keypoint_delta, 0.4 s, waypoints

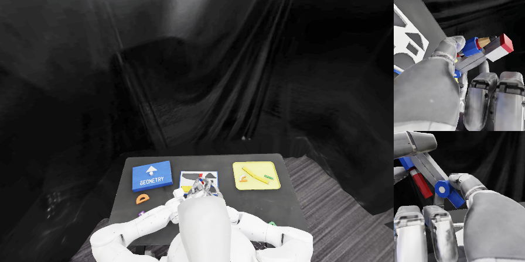R 41 1039 500, -20 -56 80, 86 -50 -13, 21, tips -43 -82 197, -42 -110 197, -22 -77 99, -3 -78 93, 16 -85 82. L -3 989 501, 16 0 99, 90 -41 -14, 40, tips -52 68 199, -52 118 198, -28 75 100, -8 77 94, 9 86 86. Camera 1231, -2 75 66, 100 3 0

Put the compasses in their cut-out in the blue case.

R500500500487508502513493498t496507503i498494502 L500500500464517506536484494r500500500
